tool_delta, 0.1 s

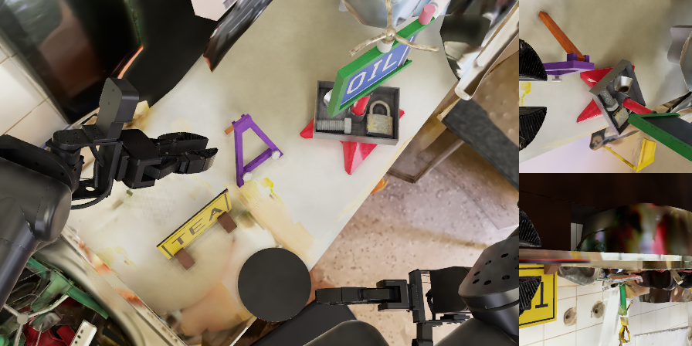R 120 1038 93, -100 0 0, 0 -100 0, 26. L -92 839 314, 74 59 32, 59 -35 -73, 24. Camera 1040, 0 95 31, 100 0 0

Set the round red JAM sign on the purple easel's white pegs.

R500501514500500500503 L500500500500500500501
